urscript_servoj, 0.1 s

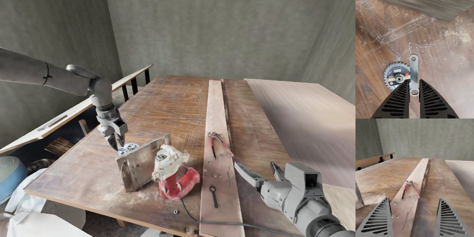R joints -142 4 8 -166 5 -25 8, 220 -247 190, 93 3 -36, 2 -100 -3, 119. L joints -46 51 141 -91 -10 -3 -57, 415 319 95, 11 3 -99, -81 58 -7, 24. Base. Camera -116 26 604, 84 0 -54, -1 -100 0
servoj([-2.4848, 0.0742, 0.1355, -2.8935, 0.0893, -0.4284, 0.1347]) # right
rq_move(2) # right
servoj([-0.8063, 0.8899, 2.4533, -1.5942, -0.1738, -0.0527, -0.9865]) # left
rq_move(203) # left
set_base([0.000, 0.000, 0.0000])

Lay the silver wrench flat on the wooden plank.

servoj([-0.7539, 0.7734, 2.3921, -1.5018, -0.1740, -0.1125, -0.9741]) # left
rq_move(225) # left
set_base([0.000, 0.000, -0.0005])
